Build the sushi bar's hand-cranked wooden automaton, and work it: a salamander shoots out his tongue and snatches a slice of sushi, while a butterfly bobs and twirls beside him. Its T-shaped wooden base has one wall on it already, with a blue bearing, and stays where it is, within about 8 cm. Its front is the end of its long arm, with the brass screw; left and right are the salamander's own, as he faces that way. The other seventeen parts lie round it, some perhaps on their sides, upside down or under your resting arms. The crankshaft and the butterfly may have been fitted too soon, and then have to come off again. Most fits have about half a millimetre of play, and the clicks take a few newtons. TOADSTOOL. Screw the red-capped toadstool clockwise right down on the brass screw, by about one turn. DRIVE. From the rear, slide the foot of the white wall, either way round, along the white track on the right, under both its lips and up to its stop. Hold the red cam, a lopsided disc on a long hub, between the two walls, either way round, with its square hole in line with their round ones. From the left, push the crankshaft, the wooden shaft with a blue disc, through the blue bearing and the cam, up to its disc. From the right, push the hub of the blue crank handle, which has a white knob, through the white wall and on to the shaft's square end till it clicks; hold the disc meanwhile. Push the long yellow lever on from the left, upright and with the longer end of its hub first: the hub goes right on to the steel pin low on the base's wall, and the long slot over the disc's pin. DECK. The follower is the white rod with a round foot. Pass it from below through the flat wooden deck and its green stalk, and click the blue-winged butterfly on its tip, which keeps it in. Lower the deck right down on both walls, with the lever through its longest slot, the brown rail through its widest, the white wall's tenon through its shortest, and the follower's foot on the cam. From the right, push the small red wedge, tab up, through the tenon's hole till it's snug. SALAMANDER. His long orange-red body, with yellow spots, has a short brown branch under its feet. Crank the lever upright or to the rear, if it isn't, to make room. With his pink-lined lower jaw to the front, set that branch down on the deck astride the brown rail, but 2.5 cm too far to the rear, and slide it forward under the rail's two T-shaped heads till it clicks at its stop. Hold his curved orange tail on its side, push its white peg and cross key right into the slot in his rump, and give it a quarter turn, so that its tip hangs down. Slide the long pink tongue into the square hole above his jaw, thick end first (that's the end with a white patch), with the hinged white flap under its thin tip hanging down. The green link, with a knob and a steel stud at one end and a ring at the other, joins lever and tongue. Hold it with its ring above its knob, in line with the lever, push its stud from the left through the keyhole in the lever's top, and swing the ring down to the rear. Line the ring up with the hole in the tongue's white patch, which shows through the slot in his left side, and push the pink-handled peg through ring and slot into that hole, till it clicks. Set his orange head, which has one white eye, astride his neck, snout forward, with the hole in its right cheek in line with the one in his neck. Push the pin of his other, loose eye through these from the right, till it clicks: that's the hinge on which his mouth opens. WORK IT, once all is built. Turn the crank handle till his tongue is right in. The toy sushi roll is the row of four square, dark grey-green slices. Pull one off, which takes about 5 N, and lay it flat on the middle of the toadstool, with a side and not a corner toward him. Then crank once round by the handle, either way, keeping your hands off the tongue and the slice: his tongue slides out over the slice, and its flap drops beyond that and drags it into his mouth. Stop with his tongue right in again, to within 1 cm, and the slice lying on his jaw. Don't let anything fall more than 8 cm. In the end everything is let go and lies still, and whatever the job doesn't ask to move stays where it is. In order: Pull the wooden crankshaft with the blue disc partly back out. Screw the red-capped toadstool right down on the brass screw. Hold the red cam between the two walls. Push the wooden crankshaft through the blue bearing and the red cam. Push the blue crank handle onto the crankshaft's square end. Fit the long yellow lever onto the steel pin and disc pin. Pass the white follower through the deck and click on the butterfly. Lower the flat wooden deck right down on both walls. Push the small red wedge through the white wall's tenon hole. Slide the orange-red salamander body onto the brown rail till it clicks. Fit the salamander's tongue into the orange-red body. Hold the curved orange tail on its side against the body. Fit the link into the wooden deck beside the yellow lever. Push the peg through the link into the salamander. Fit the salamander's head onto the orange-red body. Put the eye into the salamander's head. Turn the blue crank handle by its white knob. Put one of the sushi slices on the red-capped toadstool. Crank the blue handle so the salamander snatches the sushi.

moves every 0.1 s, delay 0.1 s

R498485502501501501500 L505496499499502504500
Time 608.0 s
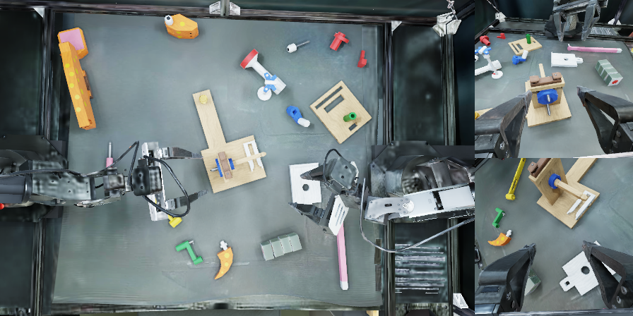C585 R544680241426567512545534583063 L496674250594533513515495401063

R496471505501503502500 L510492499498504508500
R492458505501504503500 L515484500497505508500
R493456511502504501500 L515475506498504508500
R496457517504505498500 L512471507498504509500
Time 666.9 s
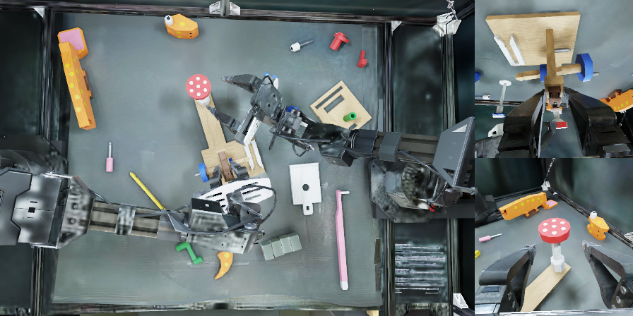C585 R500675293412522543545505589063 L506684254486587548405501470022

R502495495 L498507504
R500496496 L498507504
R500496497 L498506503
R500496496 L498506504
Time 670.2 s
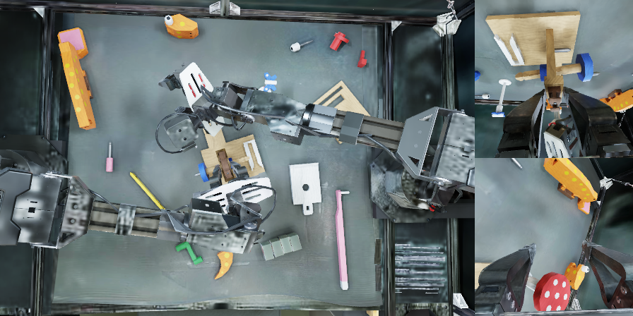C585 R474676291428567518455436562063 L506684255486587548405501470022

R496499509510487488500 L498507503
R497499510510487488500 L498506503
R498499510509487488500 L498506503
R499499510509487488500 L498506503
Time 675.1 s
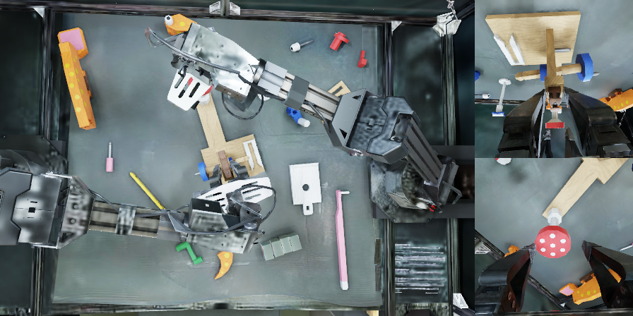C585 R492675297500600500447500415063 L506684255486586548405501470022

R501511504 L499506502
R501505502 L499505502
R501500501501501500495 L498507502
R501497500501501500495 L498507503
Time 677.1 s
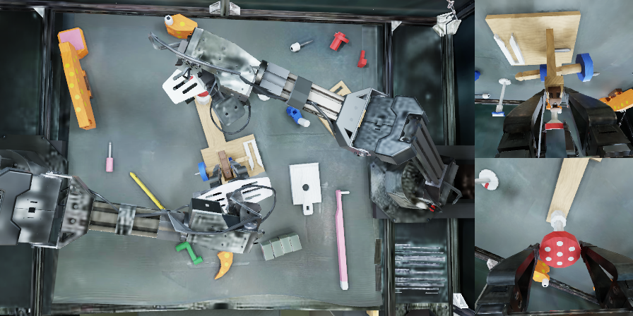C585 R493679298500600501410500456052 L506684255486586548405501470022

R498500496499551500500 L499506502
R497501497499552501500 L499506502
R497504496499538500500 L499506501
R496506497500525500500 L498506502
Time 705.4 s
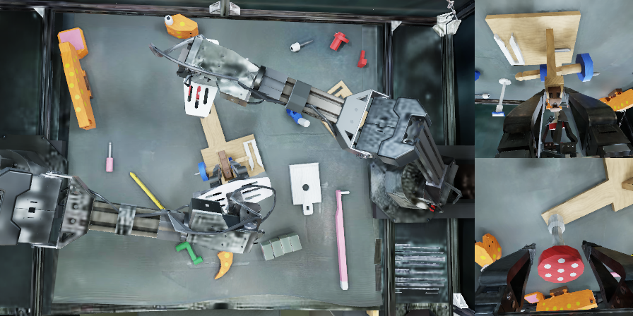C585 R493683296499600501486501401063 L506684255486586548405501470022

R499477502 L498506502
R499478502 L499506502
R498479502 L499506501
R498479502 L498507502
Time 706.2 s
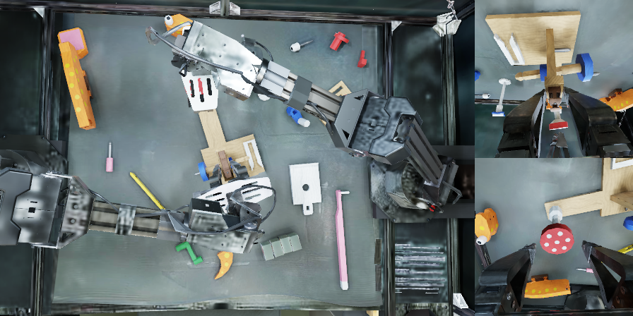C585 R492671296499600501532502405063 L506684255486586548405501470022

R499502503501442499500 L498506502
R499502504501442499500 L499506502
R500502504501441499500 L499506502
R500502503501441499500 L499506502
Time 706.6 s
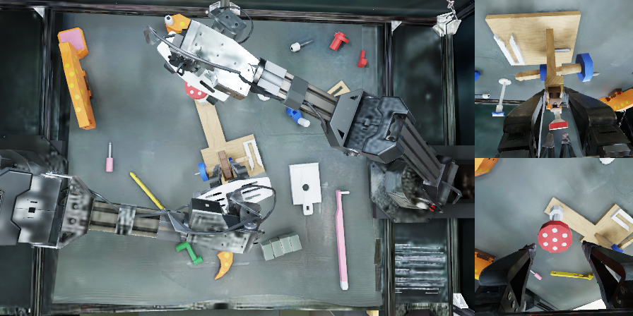C585 R492671295499600501589501455063 L506684255486586548405501470022

R499501503501441499500 L498507502
R499501504502442499500 L498507502
R499502504501442499500 L498507502
R499501503501441500500 L499506501
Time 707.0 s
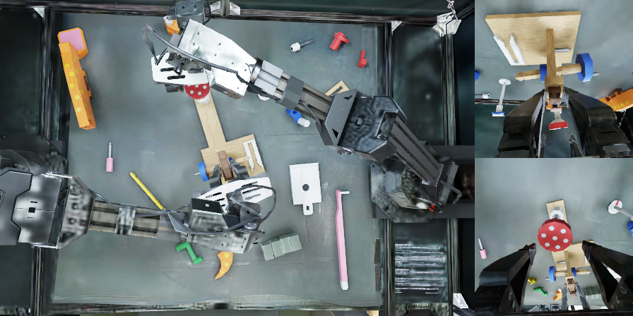C585 R492671296499600501595500530063 L506684255486586548405501470022

R499501502501441500500 L499506501
R498500502501441500500 L499506502
R498500501501441500500 L498507502
R498501500501441499500 L498507501
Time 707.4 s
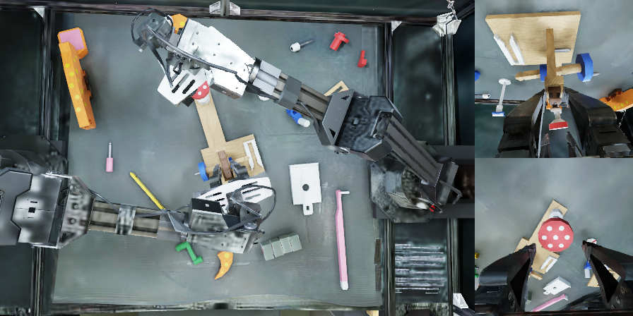C585 R492671297500600500547500589063 L506684255486586548405501470022

R498501500501440499500 L498506502
R498501500501441500500 L498506502
R497502499501441500500 L498506502
R498498498501440500500 L499506502
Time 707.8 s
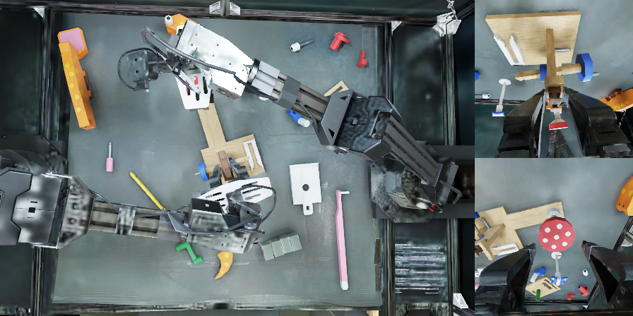C585 R492674297502600500471500596063 L506684255486586548405501470022

R498491497501439501500 L498506502
R498490497501440501500 L498506502
R499491498501440501500 L499505502
R499491497501440501500 L498506502
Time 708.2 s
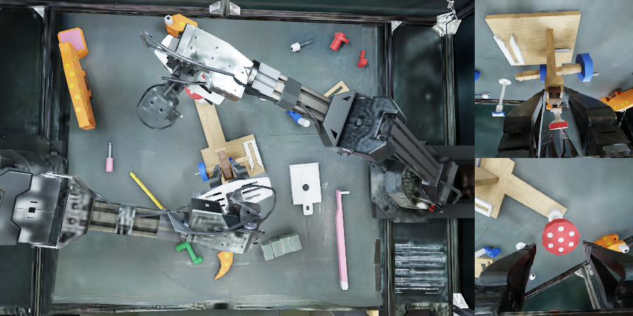C585 R492674297502600501412501547063 L506684255486586548405501470022

R499491498501441501500 L499506501
R499492498501441501500 L498506502
R499493498501441501500 L498506502
R499491499501440501500 L498506502
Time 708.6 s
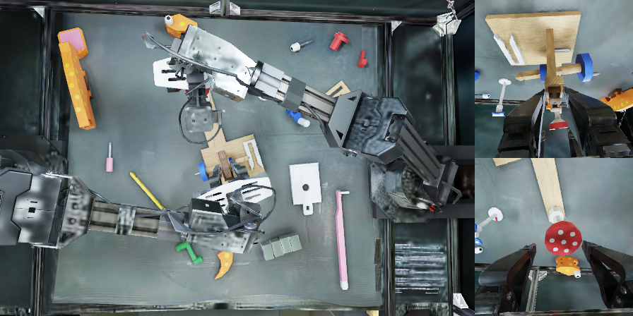C585 R492674297501600501404501471063 L506684255486586548405501470022

R500492499501441500500 L498506502
R500493499501441500500 L499506501
R500493500500463501500 L499506502
R500493500500485501500 L498507502
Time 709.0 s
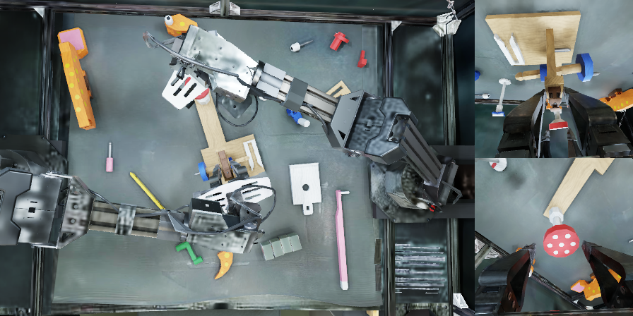C585 R492673296500600501445501417063 L506684255486586548405501470022

R501493501500497501500 L498507502
R501493501 L498507501
R500493501 L499505502
R500492501 L498506502
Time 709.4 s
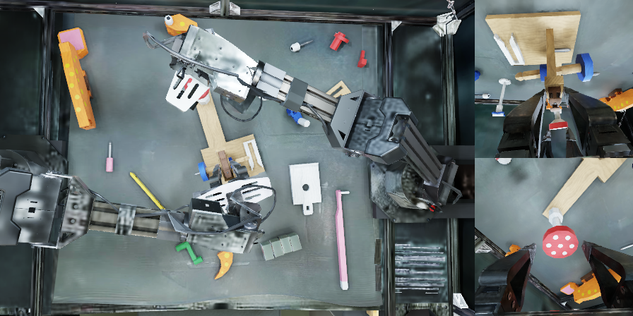C585 R492673296501600501447501415063 L506684255486586548405501470022

R500494502 L498507502
R500494502 L499506502
R500495502 L498506502
R500497502 L498507502
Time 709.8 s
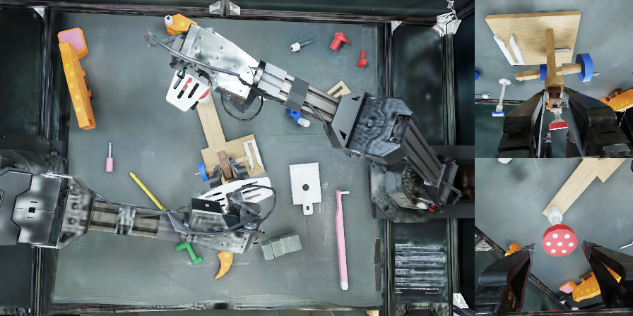C585 R492672296500600501447501415063 L506684255486586548405501470022

L498507502
L499506502
L499505502
L498507502
L498507501
R498505499500506500500 L498507501
R497509499500512500500 L499506502
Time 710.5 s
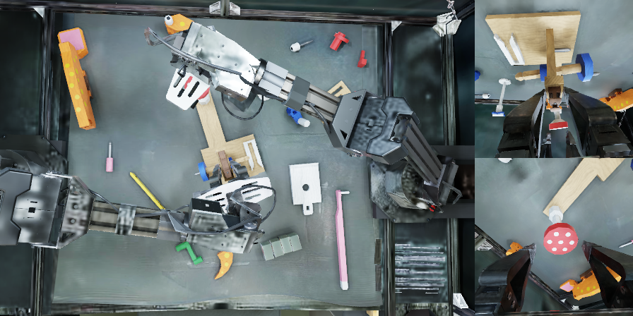C585 R492672297499600501445501416063 L506684255486586548405501470022

R497514498500510500500 L499506502
R499517498500505499500 L498506502
R500516498 L498507502
R500512497 L498507502
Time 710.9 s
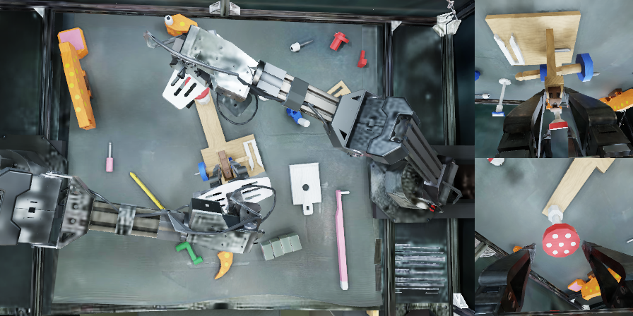C585 R491676297499600502438500421063 L506684255486586548405501470022

R500508497500501499495 L499506501
R500504497500501499495 L499506501
R501503497500501499492 L499505502
R501503497499500499492 L498506502
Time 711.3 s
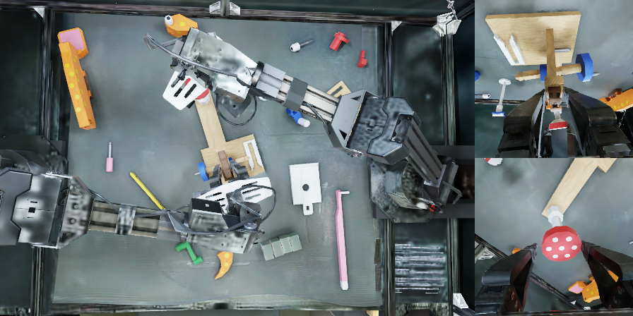C585 R491677297499600502438500422056 L506684255486586548405501470022

R500502497500500499492 L498507502
R501503497500500499492 L498507502
R501503497500500499492 L499506501
R500502498500500499495 L499506502
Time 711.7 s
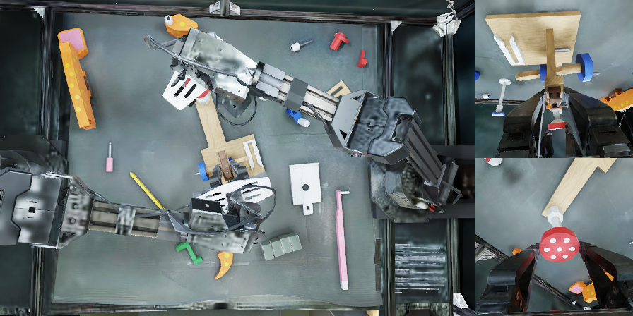C585 R491677297499600502438500422051 L506684255486586548405501470022

R500502498500500499495 L498506502
R502502498499500499506 L498507502
R503502498 L498507502
R505502499 L499506502
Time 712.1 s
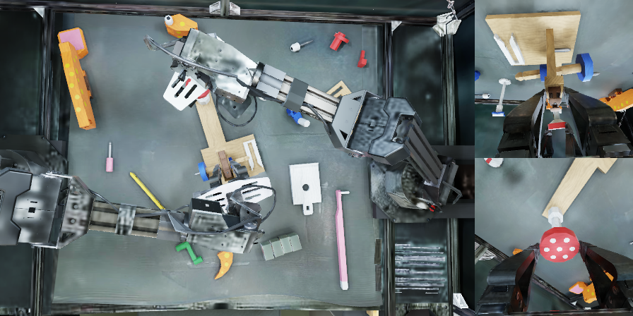C585 R491677297499600502438501422051 L506684255486586548405501470022

R506503501 L498506502
R504504500500507500500 L498507502
R502504500500513500500 L499506501
R502505501499530500500 L498506502
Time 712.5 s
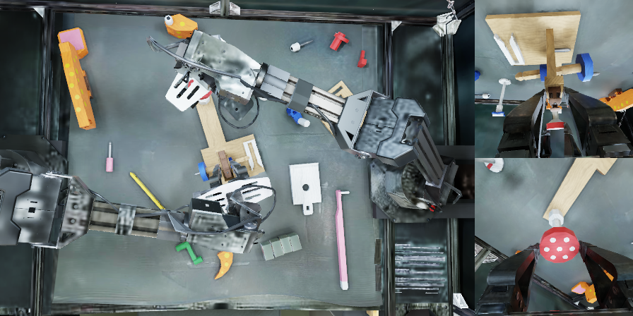C585 R493677296499600502432500427051 L506684255486586548405501470022

R501504501499544500500 L498507501
R501504501499550500500 L498507502
R501504501499551501500 L499506501
R500505501499552501500 L499506502
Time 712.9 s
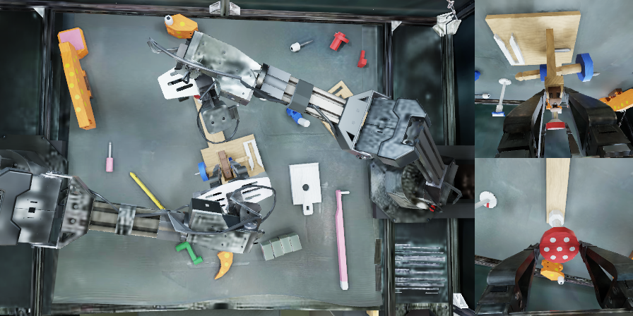C585 R493677296499600502402500480051 L506684255486586548405501470022

R499504501499552501500 L498507502
R499505501499538500500 L498507501
R498507501499525500500 L498507501
R498507501499532500500 L498507502
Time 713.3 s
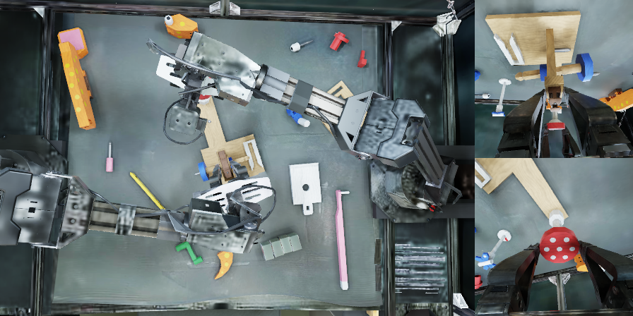C585 R493677296499600502405499532051 L506684255486586548405501470022

R498507501499544501500 L498507502
R498506501499551501500 L498507502
R498505502499552501500 L498506502
R498506501499551501500 L498506502
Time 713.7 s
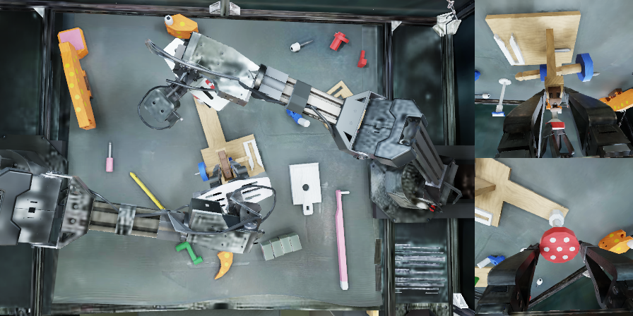C585 R494677296500600502443498582051 L506684255486586548405501470022

R497506502499552501500 L499505502
R497506502499539501500 L498506502
R497507502499525501500 L498507502
R497506502499532501500 L498507502
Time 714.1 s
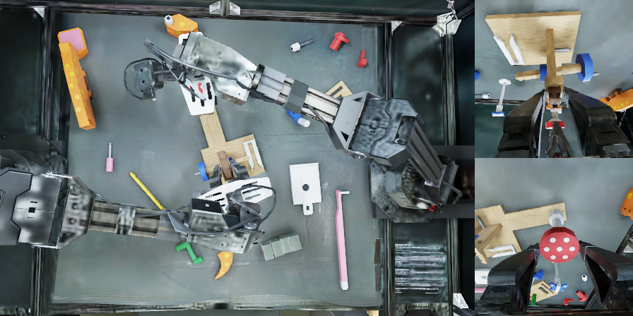C585 R494677296500600502491498600051 L506684255486586548405501470022

R497507502499544501500 L498506502
R497506502499551501500 L498506502
R498505503499552502500 L498506502
R498505503499552502500 L499506502
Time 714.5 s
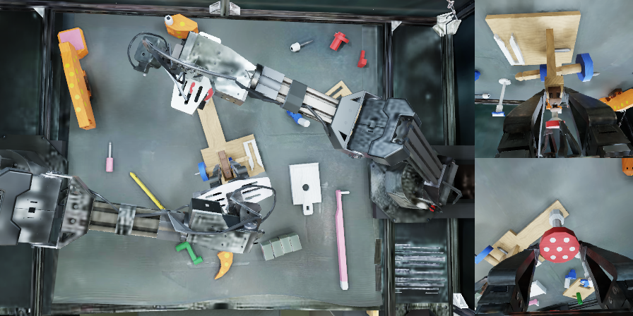C585 R493678295500600501551499586051 L506684255486586548405501470022

R498504504499553502500 L499506502
R499505504499540501500 L498507502
R499506504499526501500 L498507502
R499505504500532501500 L498506502
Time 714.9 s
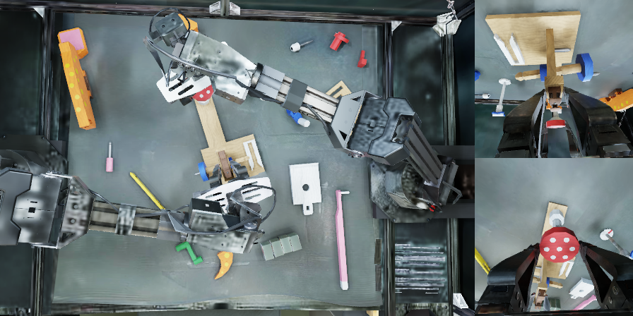C585 R493678295500600501587500549051 L506684255486586548405501470022

R500505504499545501500 L499506502
R499505504499551501500 L499506502
R500504504499552501500 L498506502
R500504504499552501500 L498507501
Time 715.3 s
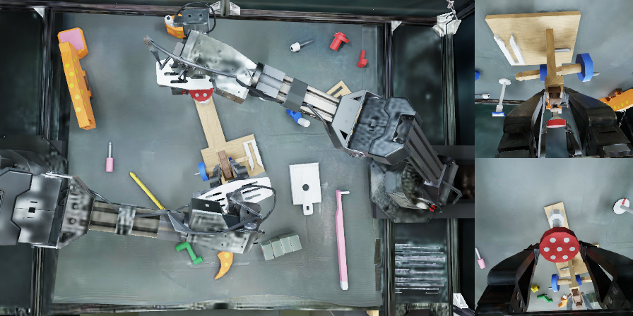C585 R493678295500600501599501489051 L506684255486586548405501470022

R501503504499552501500 L498507502
R501504504500540501500 L498506502
R501505504500527501500 L499505502
R501505503499532500500 L499506501
